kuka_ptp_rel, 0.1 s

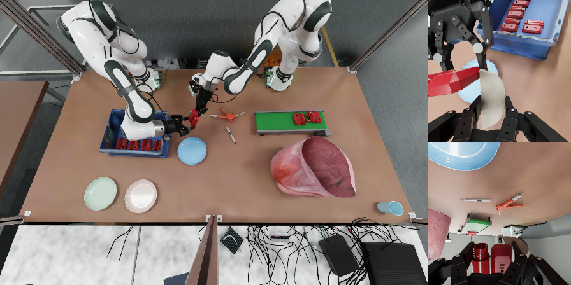R joints -3 20 26 -115 58 113 50, 447 -124 234, -40 76 -50, -88 -47 -1, 64. L joints -40 18 -19 -116 38 163 -17, 376 -89 232, 36 -41 -84, -91 -34 -22, 40. Camera 869 24 1056, -34 -1 -94, 0 100 -2

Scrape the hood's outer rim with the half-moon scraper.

R: GRIP(24.3)
L: PTP_REL {A1 0.30, A2 -0.61, A3 -0.31, A4 -0.39, A5 -0.58, A6 -0.14, A7 0.49}
L: GRIP(0.0)
